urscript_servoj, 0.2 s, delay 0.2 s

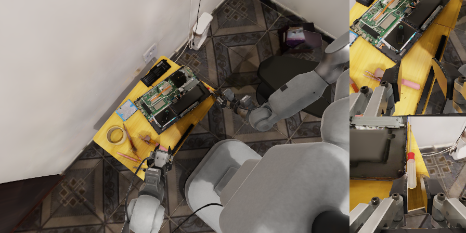R joints -37 21 -70 116 66 31 60, 327 -301 14, 76 -12 -64, -15 -99 1, 19. L joints -36 -16 98 -135 -71 27 -4, 329 85 199, 31 -53 -79, -87 -50 0, 38. Camera 287 71 965, 12 -14 -98, -76 -65 0
servoj([-0.6517, 0.3716, -1.2230, 2.0174, 1.1506, 0.5485, 1.0425]) # right
rq_move(207) # right
servoj([-0.6249, -0.2828, 1.7164, -2.3494, -1.2465, 0.4629, -0.0707]) # left
rq_move(159) # left

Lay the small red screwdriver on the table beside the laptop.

servoj([-0.6569, 0.3584, -1.2290, 2.0476, 1.1305, 0.5504, 1.0583]) # right
rq_move(205) # right
